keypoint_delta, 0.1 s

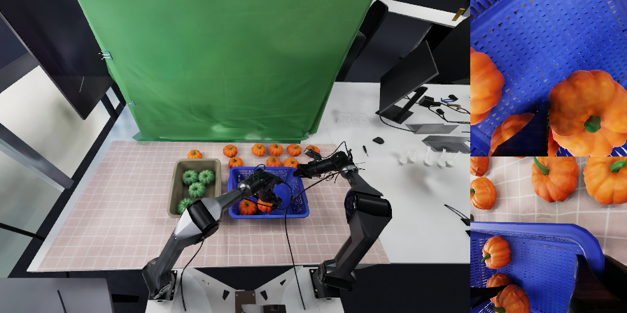R 324 760 499, -52 82 24, 85 53 2, 18. L 166 785 364, 23 97 5, 79 -16 -59, 78. Camera 852, 2 78 62, 100 -3 0

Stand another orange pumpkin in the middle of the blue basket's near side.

R500500500504503501495497500 L503524499491503503499498496
